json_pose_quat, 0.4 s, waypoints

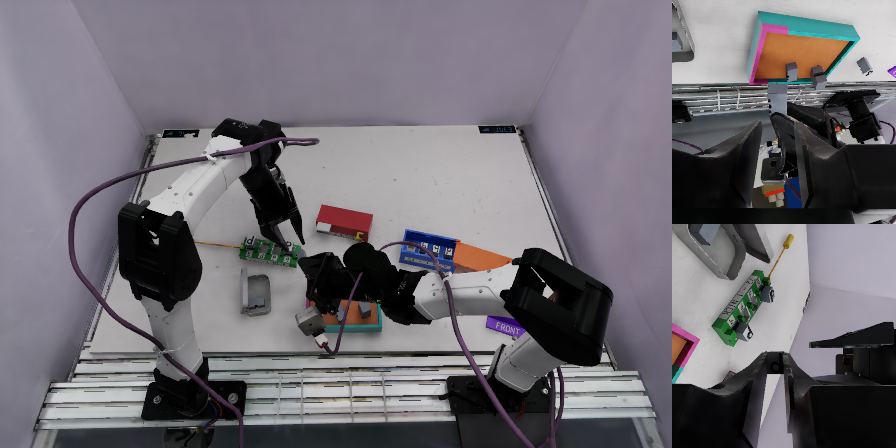R 228 83 139, 28 88 -39, 19 34 92, 15. L 273 104 172, -18 -31 -93, 32 -91 25, 33. Camera -172 7 881, 56 1 -83, -2 -100 -2
{"right": {"position": [0.228, 0.083, 0.139], "rotation": [0.064, 0.158, 0.817, 0.551], "gripper": 0.015}, "left": {"position": [0.273, 0.104, 0.172], "rotation": [0.145, 0.972, 0.148, -0.112], "gripper": 0.033}}

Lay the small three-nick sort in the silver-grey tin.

{"right": {"position": [0.230, 0.084, 0.148], "rotation": [0.062, 0.153, 0.808, 0.565], "gripper": 0.000}}
